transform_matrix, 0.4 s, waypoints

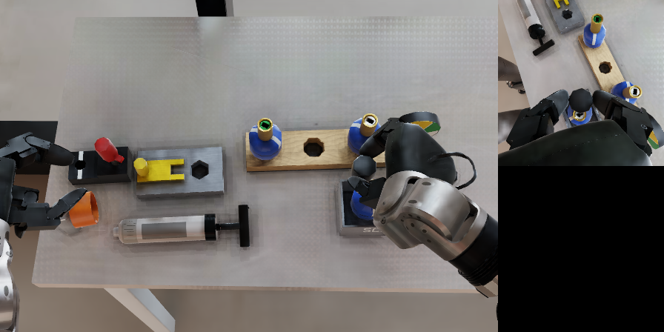R 310 -119 140, 21 52 -83, 93 -37 0, 29, tips -12 65 128, -13 102 126, -47 42 59. L 281 232 186, 37 -79 -49, 91 42 -1, 36, tips 8 61 125, 9 106 132, 45 42 56. Camera 8 -4 865, 39 4 -92, 2 -100 -3
right matrix: 0.301 0.931 0.208 0.310 0.773 -0.366 0.518 -0.119 0.558 0.005 -0.830 0.140; gripper: 0.029; thumb: -0.012 0.065 0.128; index: -0.013 0.102 0.126; middle: -0.047 0.042 0.059
left matrix: -0.212 0.906 0.367 0.281 0.440 0.424 -0.792 0.232 -0.873 -0.006 -0.488 0.186; gripper: 0.036; thumb: 0.008 0.061 0.125; index: 0.009 0.106 0.132; middle: 0.045 0.042 0.056

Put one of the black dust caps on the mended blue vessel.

right matrix: -0.050 0.998 -0.035 0.376 0.831 0.061 0.554 -0.017 0.555 -0.002 -0.832 0.139; gripper: 0.014
left matrix: -0.211 0.906 0.368 0.281 0.441 0.424 -0.791 0.232 -0.872 -0.005 -0.489 0.186; gripper: 0.042; thumb: 0.008 0.062 0.125; index: 0.009 0.105 0.132
